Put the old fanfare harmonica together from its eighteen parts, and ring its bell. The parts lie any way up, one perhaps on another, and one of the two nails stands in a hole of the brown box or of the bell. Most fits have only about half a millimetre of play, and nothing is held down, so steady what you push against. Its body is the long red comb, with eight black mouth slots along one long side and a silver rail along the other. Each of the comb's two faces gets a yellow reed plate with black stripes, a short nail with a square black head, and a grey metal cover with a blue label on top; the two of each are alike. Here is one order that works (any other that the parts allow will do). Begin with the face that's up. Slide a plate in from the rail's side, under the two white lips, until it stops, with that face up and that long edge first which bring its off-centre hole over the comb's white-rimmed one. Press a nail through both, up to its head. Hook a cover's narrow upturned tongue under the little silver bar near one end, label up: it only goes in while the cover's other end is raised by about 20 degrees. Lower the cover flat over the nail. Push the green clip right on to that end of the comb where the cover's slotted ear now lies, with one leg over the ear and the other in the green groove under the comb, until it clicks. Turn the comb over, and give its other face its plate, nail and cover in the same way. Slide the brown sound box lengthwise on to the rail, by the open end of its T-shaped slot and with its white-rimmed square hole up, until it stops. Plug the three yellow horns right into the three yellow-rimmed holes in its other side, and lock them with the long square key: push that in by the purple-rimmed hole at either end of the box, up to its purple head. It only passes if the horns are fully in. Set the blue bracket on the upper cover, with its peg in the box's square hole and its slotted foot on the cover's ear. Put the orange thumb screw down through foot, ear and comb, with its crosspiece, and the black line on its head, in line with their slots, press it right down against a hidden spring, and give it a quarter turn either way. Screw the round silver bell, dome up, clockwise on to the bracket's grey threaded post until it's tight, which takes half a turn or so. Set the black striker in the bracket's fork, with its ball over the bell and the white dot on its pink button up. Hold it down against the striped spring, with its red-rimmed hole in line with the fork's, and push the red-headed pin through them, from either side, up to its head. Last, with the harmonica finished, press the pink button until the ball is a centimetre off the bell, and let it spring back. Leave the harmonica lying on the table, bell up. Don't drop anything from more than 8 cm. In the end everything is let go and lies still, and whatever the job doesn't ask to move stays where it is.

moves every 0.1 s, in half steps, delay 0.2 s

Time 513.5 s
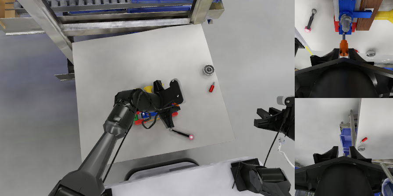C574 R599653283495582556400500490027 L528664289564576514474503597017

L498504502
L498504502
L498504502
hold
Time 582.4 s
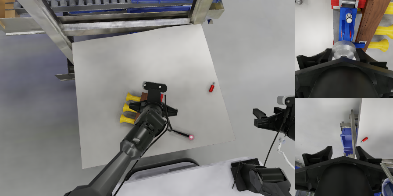C574 R599653283496582557400501491057 L509674292510590543402500521048

L509514498497546497490
L511516498497546495490
L510518500497546495490
L510518500497544495490
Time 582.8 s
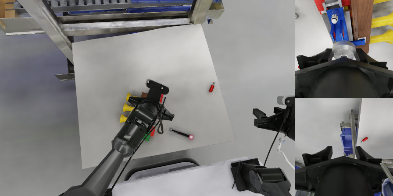C574 R599653283496582557400501491057 L509674292520590539412499547048

L511518498497544495490
L511516498495544495490
L511516498493544494490
L511516498493544494490
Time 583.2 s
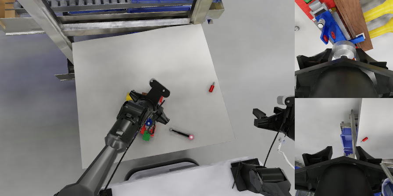C574 R599653283496582557400501491057 L509674292529590533427498568048

L511516498493546494490
L509512498495538495490
L508508500495530495490
L508504500495524493490
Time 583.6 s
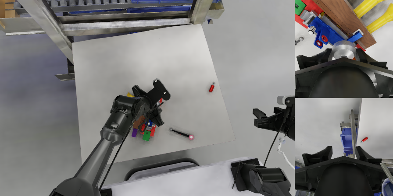C574 R599653283496582557400501491057 L510674292536590524448498585048

L506502501495524493490
L508502502495516493490
L509502504495508493490
L509502506496502491490
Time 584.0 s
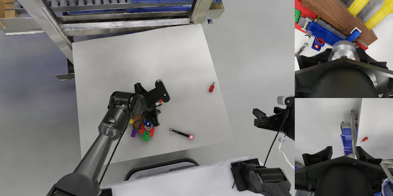C574 R599653283496582557400501491057 L509674291538591518460498592048

L509502506498498491490
L511502506498498491490
L511502506496498491490
L509502506498496491490
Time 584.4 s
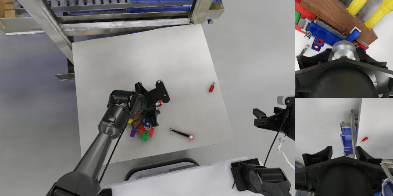C574 R599653283496582557400501491057 L509674291538591517462498592048

L509502506497496493490
L509502506499496496490
L507502506
L507500504
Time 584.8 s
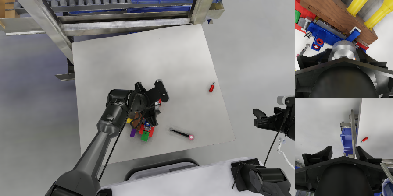C574 R599653283496582557400501491057 L509674291540590516462501592048

L505502503
L505502503
L505502503
L503500503
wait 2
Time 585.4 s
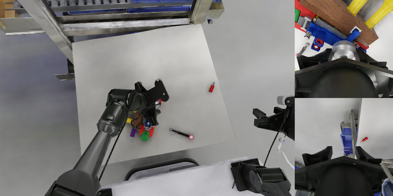C574 R599653283496582557400501491057 L510674291541590516461501592048

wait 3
L504496501502500498514
L506492499502500498508
L502492500502486502506
L496488491497472505500
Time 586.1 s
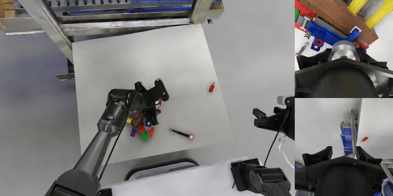C574 R599653283496582557400501491057 L510675293541590518460500592057

L493484492496460507500
L491478492496456509500
L490478490494456511500
L488478489492456510500
